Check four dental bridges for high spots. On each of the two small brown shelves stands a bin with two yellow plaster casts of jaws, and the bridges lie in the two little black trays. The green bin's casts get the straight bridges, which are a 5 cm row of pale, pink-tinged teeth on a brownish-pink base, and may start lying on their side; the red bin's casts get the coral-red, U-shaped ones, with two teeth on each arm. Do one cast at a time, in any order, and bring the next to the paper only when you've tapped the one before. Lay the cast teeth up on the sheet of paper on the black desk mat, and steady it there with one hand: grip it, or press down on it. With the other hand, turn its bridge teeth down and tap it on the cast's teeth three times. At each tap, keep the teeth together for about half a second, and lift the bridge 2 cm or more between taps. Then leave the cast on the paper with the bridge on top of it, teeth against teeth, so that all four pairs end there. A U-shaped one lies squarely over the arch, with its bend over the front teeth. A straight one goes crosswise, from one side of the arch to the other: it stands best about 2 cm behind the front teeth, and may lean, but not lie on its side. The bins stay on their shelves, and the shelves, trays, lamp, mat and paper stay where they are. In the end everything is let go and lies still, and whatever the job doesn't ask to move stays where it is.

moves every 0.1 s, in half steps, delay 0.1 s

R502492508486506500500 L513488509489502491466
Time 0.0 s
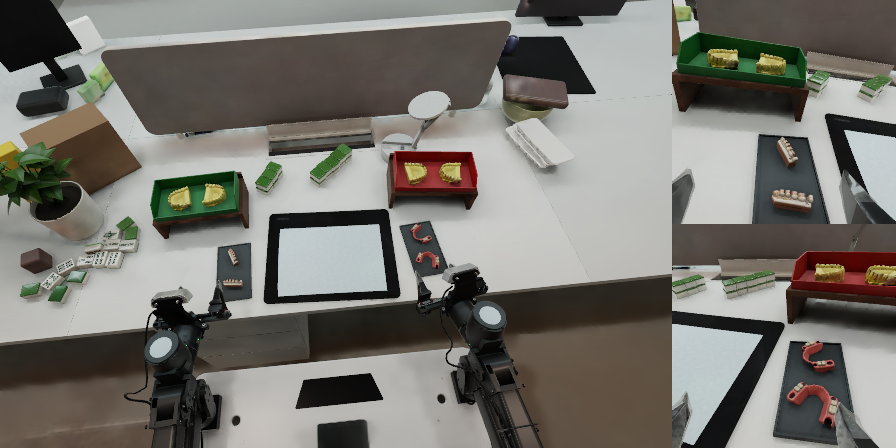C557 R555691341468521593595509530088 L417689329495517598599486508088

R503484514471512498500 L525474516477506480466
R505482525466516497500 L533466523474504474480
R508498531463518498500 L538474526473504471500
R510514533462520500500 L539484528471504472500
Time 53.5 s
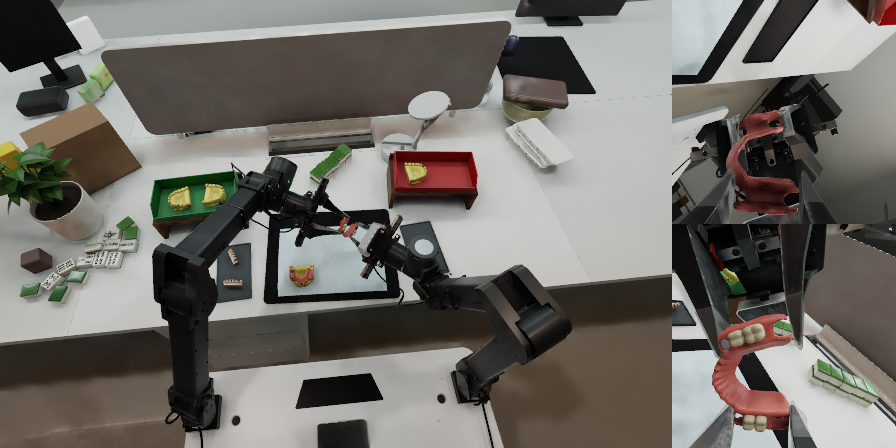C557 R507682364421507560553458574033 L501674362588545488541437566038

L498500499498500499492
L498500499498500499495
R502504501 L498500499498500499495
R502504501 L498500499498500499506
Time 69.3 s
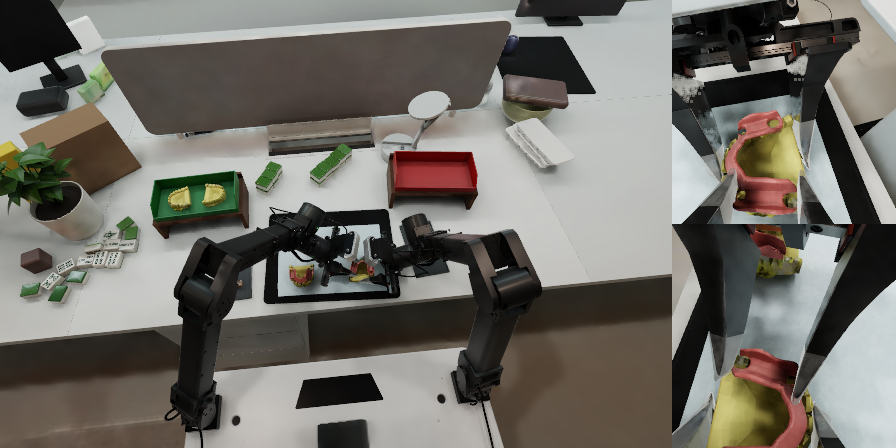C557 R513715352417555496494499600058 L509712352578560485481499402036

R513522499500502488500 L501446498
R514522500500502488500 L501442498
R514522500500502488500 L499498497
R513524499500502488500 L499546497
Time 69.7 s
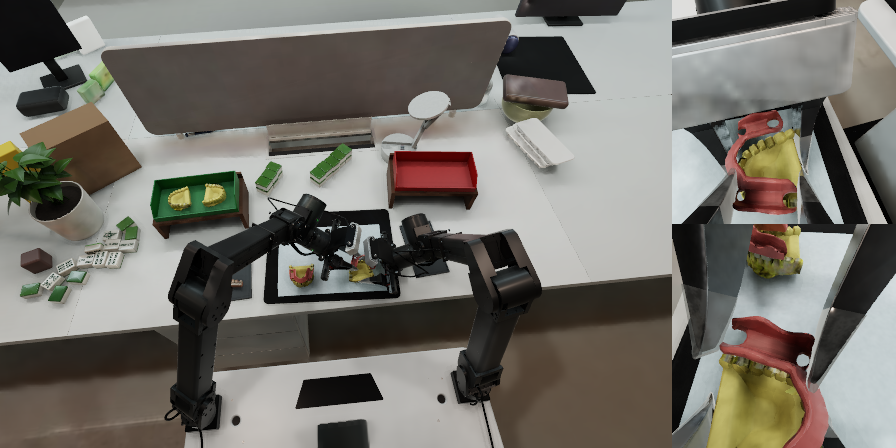C557 R513715352417555495494499600058 L509704353578561485481500402036

R513524499499504487500 L497562498
R513522499499504487500 L494552501
R513524499499504487500 L498524503
R514524500499504487500 L497514505
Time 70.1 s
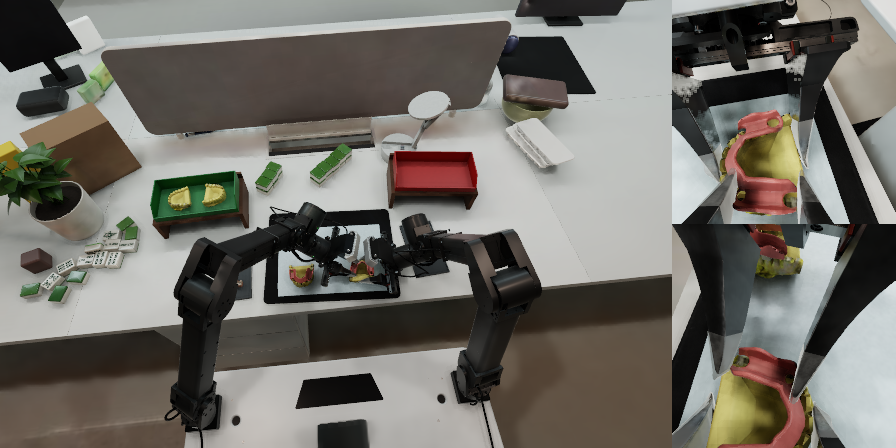C557 R513715352417555495494499600058 L509712352578560484481499402036

R514522500500502488500 L494514501
R513522499500502488500 L494514501
R513522499500502488500 L496510500
R514522500499504490500 L497506498
R513522499499504490500 L498484499
R513522499500504488500 L498462499
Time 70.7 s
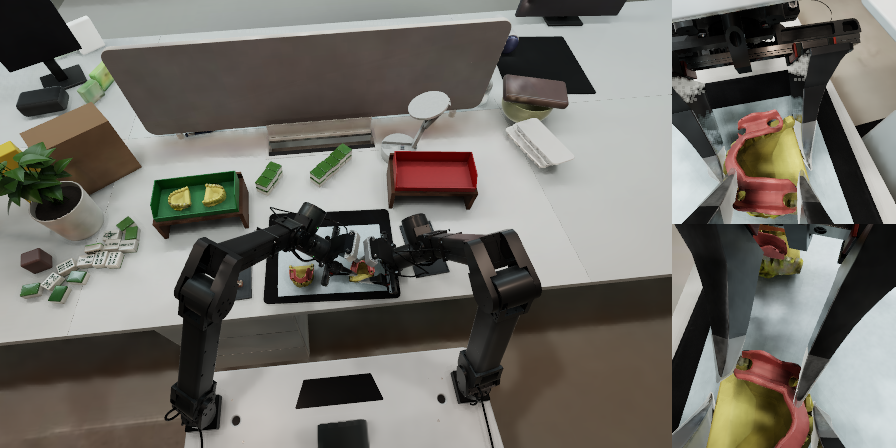C557 R513715352416555496494499600058 L509712353578560485481500402036

R513522501499504487500 L499446497
R513522501499504487500 L502442497
R513524499499504487500 L500496496
R513524499499504487500 L500546496
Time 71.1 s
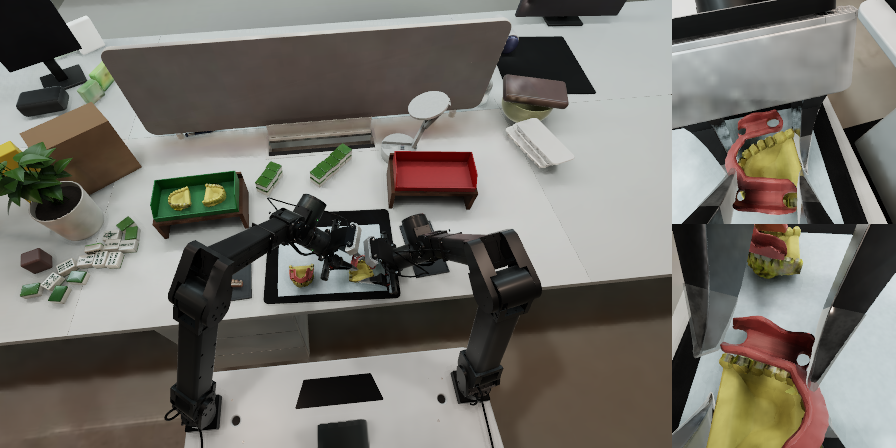C557 R513715352416555496494499600058 L509704353578561485481500402036

R514524500499504487500 L497562498
R514524500499504487500 L494554501
R514522500499504487500 L497524505
R513522499499502487500 L498514503
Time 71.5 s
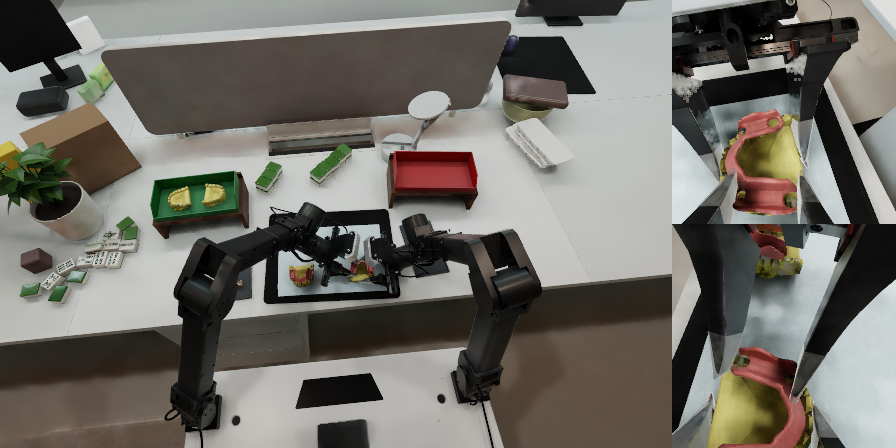C557 R513715352416555496494499600058 L509712352578560485481499402036

R513524499499502487500 L494514501
R513522499499504487500 L494514501
R513522499500504488500 L496510500
R513524499500504488500 L497506498
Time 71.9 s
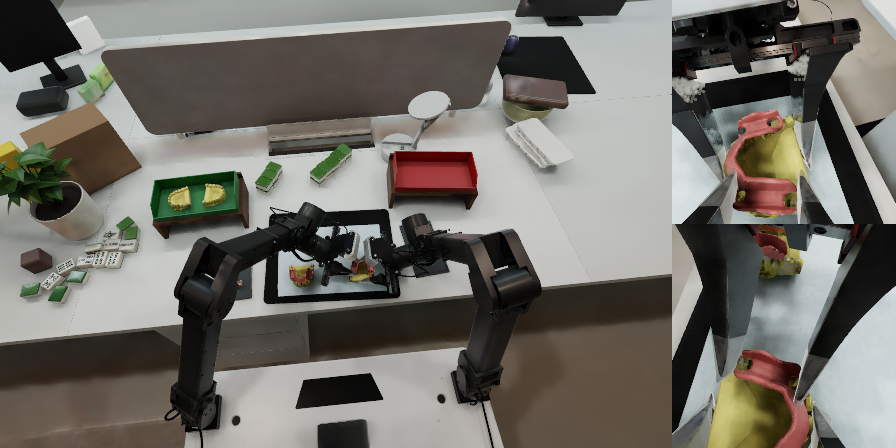C557 R513715352416555495494499600058 L509712353579560485481500402036

R503506499499504487500 L498484499
R496490500499504487500 L498462499
R498492499498504489519 L499446497
R499496497496502495519 L502442497
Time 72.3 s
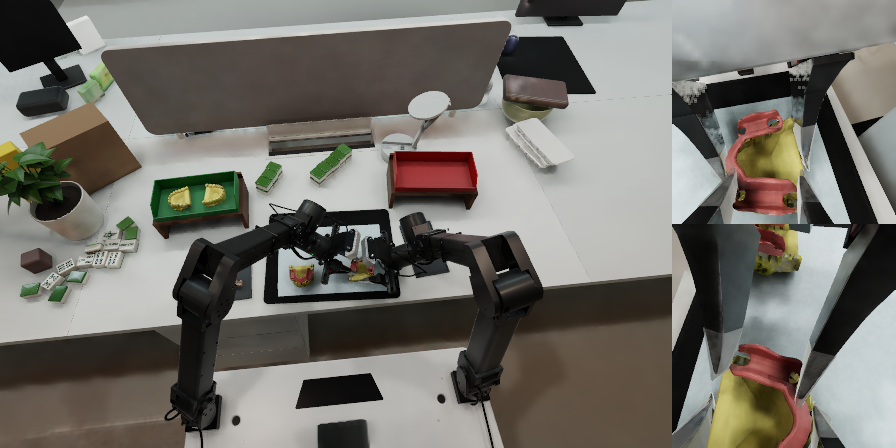C557 R513715352420560497495498600061 L509708353578561485481500402036

R497494493495500504511 L500468496
R495490492496498507500 L499502497499500497500
R494490494496498507500 L498522499500500493500
R494490491496498507500 L501522503499500490500
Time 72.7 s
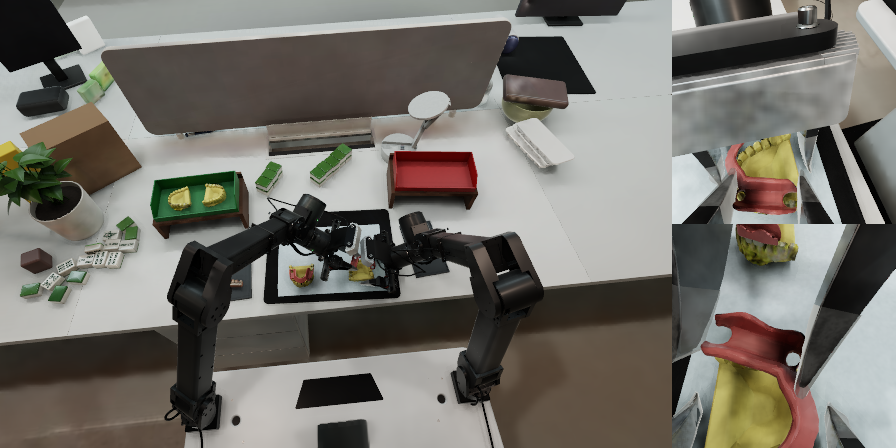C557 R513716353421562498496498600076 L509704352578561485481500402036

R494490491496498507500 L502516504499500490500
R498484492496498507500 L503512499497500493500
R501480491496498507500 L504508498
R503476492496498507500 L501508498
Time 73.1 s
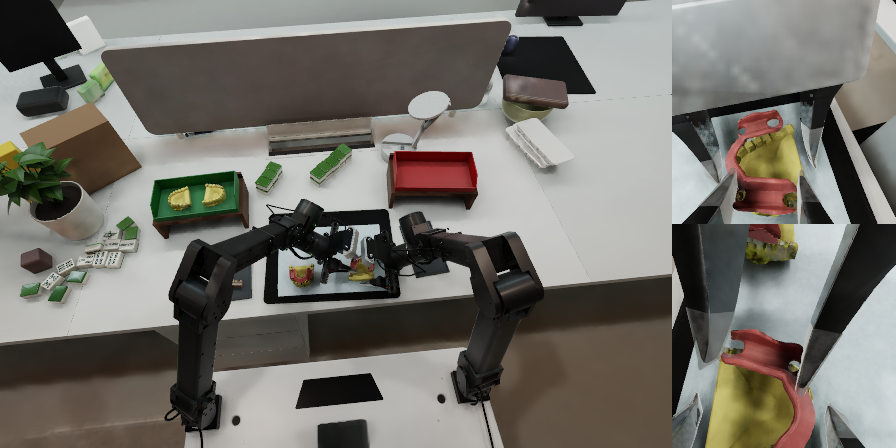C557 R514716353422562498496499600076 L509708353580558486482502402036

R502474494498498506500 L501510498
R503472492497496508500 L501510498
R500478493497496508500 L502506497
R495482492497496508500 L502502497
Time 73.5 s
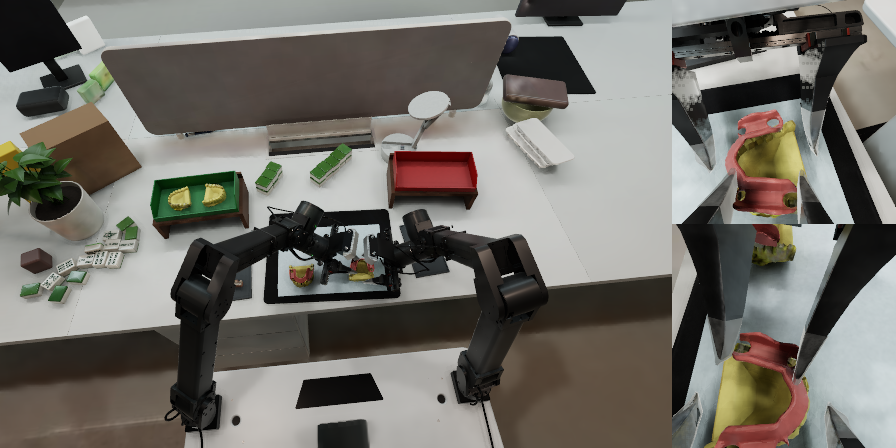C557 R515714353422563498497499600076 L509710353580558486482501402036

R492484490497498508500
R492484490497498508500
R491486492497498508500
R493486493497498508500
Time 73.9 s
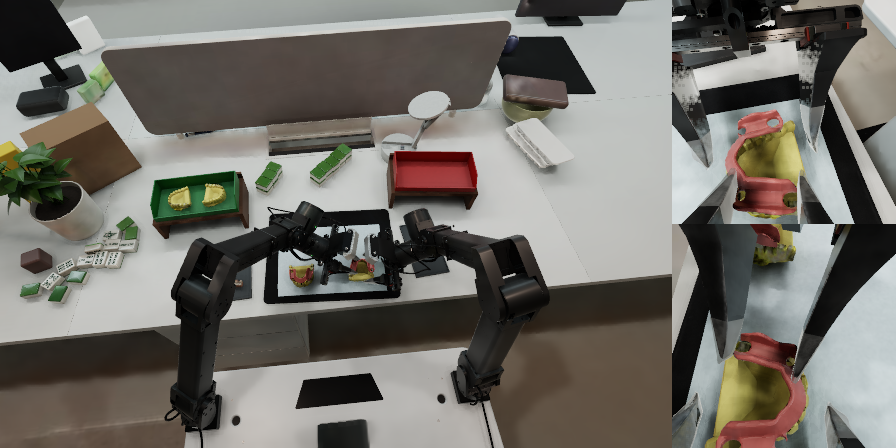C557 R516713353422563498496498600076 L509710353580558486482501402036

R493486493497498508500
R492488490497498508500
R492488490497496508500
R493486493497498508500
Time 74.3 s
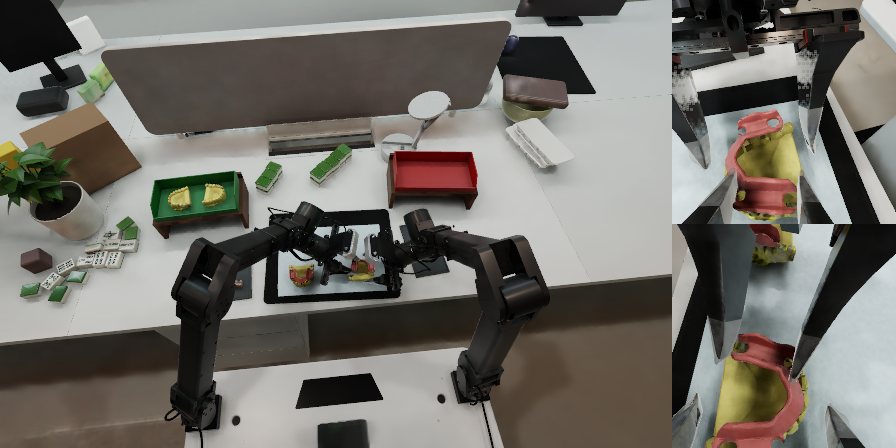C557 R516713353422563499496498600076 L509710353581557485482500402036

R491486492495498508500
R491486492495498508500
R491486492497496508500
R492486490496496510500
R492488490495498508500
R498462492495498508500 L497502505503498502500
R504438493495498508500 L493504507507494507500
R504434493481506507500 L493504507506494506500
R499448490467512507500 L497500508507496504500
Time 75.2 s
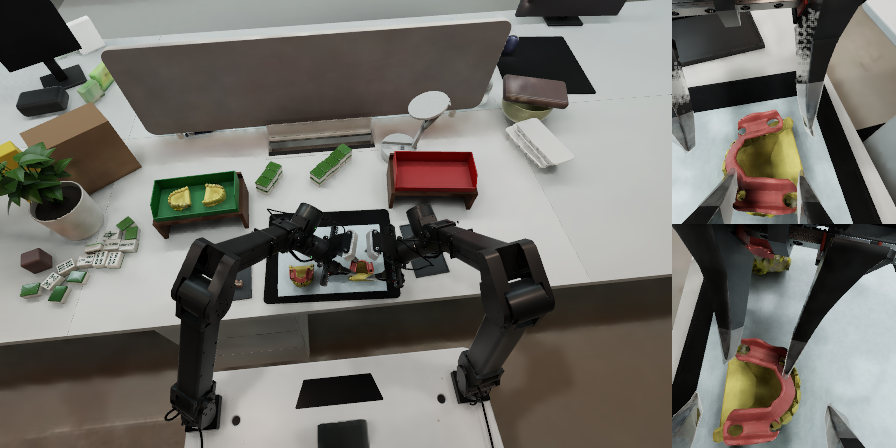C557 R517708354422563499498499600076 L508711353580558487483500401036

R496458488458518506500 L501500506
R495458490455520507500 L502504504
R492458490455520507500 L500504504
R491458492455520507500 L501506503
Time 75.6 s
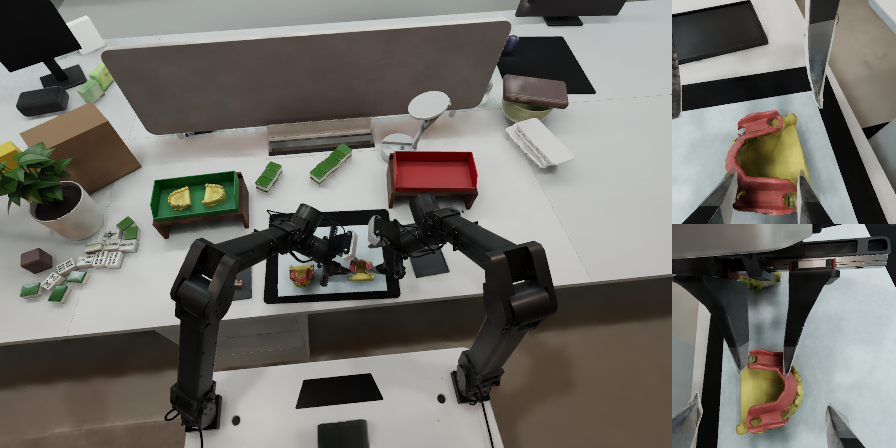C557 R518701355423563495511522597076 L508712353580559488484502401036

R489458491454522506500 L499506502
R489456491454522506500 L499504502
R488456492455522507495 L499504502501498503520
R487458494455522507495 L497504501501498503520
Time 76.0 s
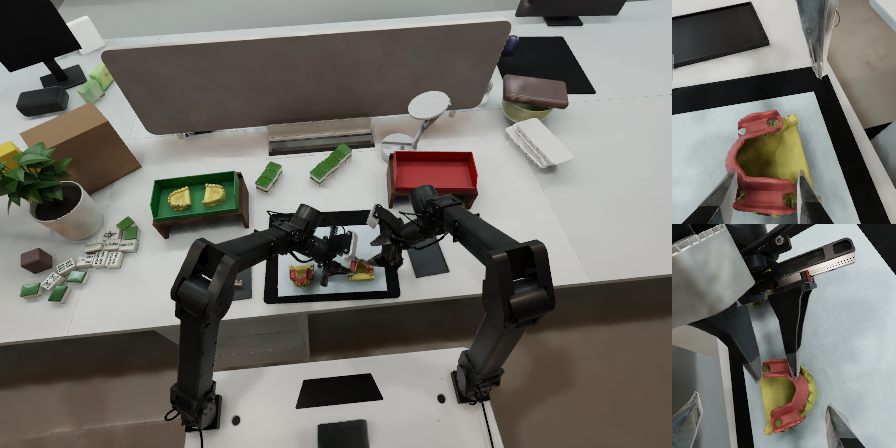C557 R517696355423563491524541588075 L508712353580558488484503401040

R487458494455522507490 L499504502502500504512
R485458493455522507490
R484456495455522507490 L493486503
R482456495455520507490 L486470503
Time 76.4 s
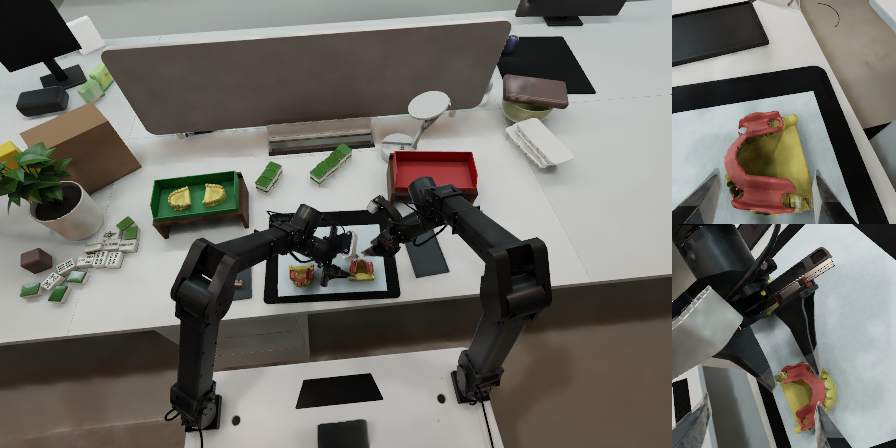C557 R516690357422562488537560571062 L508712353580559488484502401055

R482458495454520506490 L475452503
R482458495454522506490 L465442506
R481460493458520506490 L448448500504498505500
R481462493464518508490 L437456495502498508500
